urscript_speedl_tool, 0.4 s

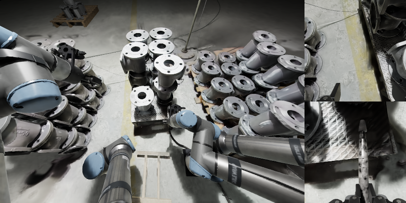R 118 661 176, -8 97 21, 100 8 -2, 16. L -328 374 315, 2 92 39, 99 3 -12, 79. Camera 962, -1 88 47, 100 1 0

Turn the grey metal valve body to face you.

speedl(in_tool([-0.069, -0.232, -0.131, 0.31, 0.27, 0.05]), a=5) # right
rq_move(255) # right
speedl(in_tool([0.078, 0.200, 0.179, -0.14, -0.46, 0.57]), a=5) # left
rq_move(29) # left
